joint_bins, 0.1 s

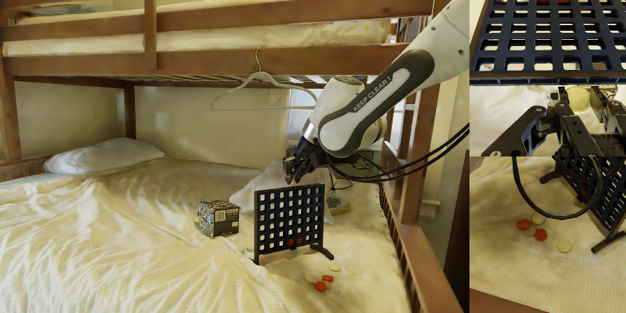R joints -5 14 -7 -121 -10 167 17, 690 -144 337, 51 -17 -84, 32 95 0, 30. Camera 189 596 572, 71 -68 -19, -69 -72 4

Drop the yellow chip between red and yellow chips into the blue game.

128 129 128 129 128 128 129 1
